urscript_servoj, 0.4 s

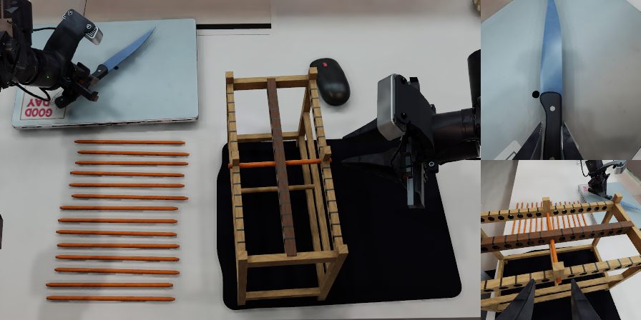R joints -3 94 82 -59 -61 -73, 349 -165 225, 17 86 -47, 98 -18 3, 32. L joints 0 151 141 -49 26 36, 620 231 49, 44 -43 -79, -68 -73 1, 19. Camera 0 2 830, 49 -3 -87, -6 -100 1
servoj([-0.0563, 1.6461, 1.4308, -1.0366, -1.0566, -1.2768]) # right
rq_move(159) # right
servoj([-0.0010, 2.6295, 2.4566, -0.8474, 0.4530, 0.6201]) # left
rq_move(200) # left

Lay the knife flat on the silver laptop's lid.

servoj([0.0106, 1.8892, 1.7646, -1.4030, -1.0386, -1.5274]) # right
servoj([-0.0011, 2.6277, 2.4183, -0.8079, 0.4758, 0.6256]) # left
rq_move(254) # left
